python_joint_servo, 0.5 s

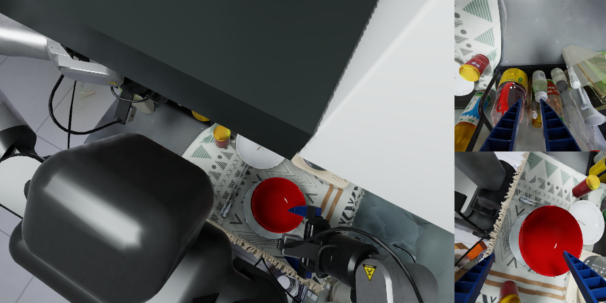R joints 46 -76 -49 -138 67 -74 -3, 178 -271 226, 4 50 -86, 92 33 24, 102. L joints -103 92 -89 -132 -88 -70 26, 332 238 243, 22 1 -98, 0 100 1, 26. Camera 89 -132 963, 26 15 -96, 50 -87 0
right.servo_j([0.808, -1.330, -0.853, -2.416, 1.165, -1.297, -0.056])
right.gripper.move(0.102)
left.servo_j([-1.801, 1.600, -1.559, -2.303, -1.539, -1.221, 0.446])
left.gripper.move(0.026)

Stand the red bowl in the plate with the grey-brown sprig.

right.servo_j([0.808, -1.413, -0.861, -2.454, 1.154, -1.324, -0.122])
